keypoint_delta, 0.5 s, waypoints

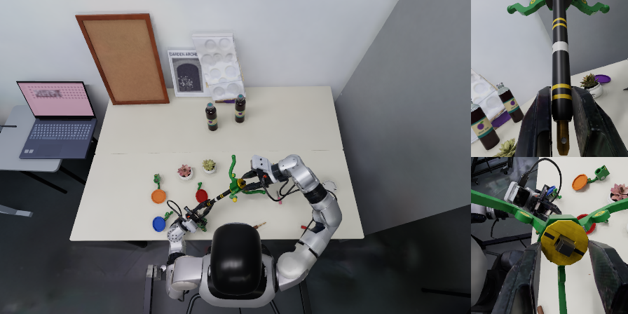R 35 764 280, -85 50 -15, -3 24 97, 37. L -93 892 244, 76 -35 55, 65 46 -60, 15. Camera 1030, 0 90 44, 100 -1 0

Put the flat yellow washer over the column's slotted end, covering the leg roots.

R498504499498508536500491464 L500500500491493509510507491
